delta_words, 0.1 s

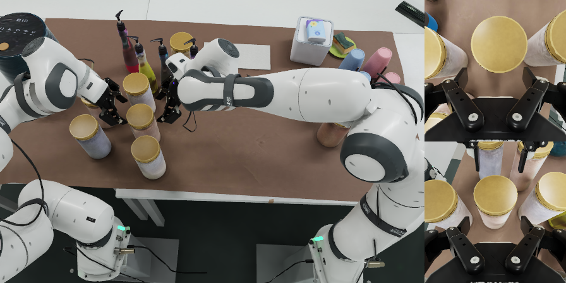R -172 885 553, -63 77 -6, -12 -2 99, 83. L -282 892 549, 42 91 3, 11 -2 -99, 82. Camera 1077, 0 90 44, 100 0 0

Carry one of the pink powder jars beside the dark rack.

R left 17 down 4 away 1 tipnear 1 cw 1 close 1 L left 6 up 6 near 6 tipaway 1 cw 1 tipright 1 open 1
